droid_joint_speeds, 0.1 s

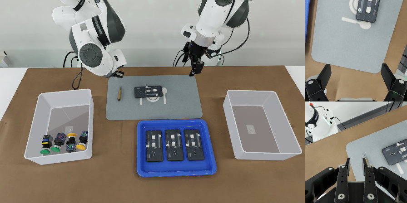R joints 2 6 19 -110 11 84 -138, 379 -193 170, -57 1 -82, 29 93 -20, 30. L joints -15 -22 -16 -137 -18 118 57, 380 165 195, -2 -17 -98, -97 -24 6, 87. Camera 1037 -33 853, -58 3 -81, 3 100 2

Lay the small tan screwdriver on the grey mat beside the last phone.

[0.00, 0.01, 0.00, 0.01, -0.01, 0.00, -0.01, 0.65, 0.00, 0.00, 0.00, 0.00, 0.00, 0.00, 0.00, 0.00]
